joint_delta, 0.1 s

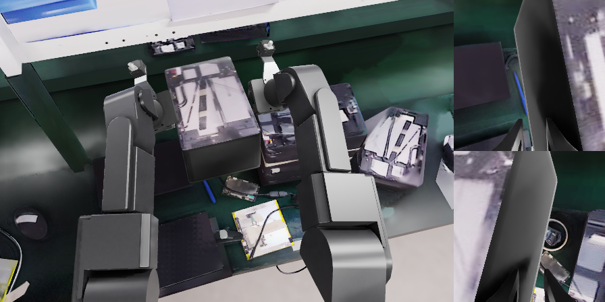R joints -61 -4 -15 -37 -7 17 74, 809 -116 303, 41 40 -82, 26 -91 -32, 19. L joints 59 7 -2 43 16 10 -75, 795 69 303, 40 -31 -86, -2 -94 34, 18. Torso joints 19. Base. Camera 306 20 992, 49 -8 -87, -16 -99 0

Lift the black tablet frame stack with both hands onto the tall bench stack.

R500500500500500500500505 L500500500500500500500507 B504498489
